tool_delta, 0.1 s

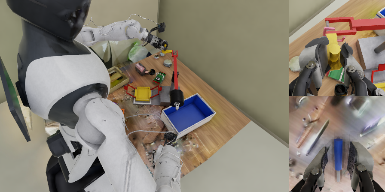R 131 902 223, 13 94 31, 91 1 -41, 32. L 147 622 858, 88 43 -19, -19 -4 -98, 16. Camera 919, 0 81 58, 100 0 0

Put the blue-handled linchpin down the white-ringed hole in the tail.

R500500502500500501468 L483497501501496499495
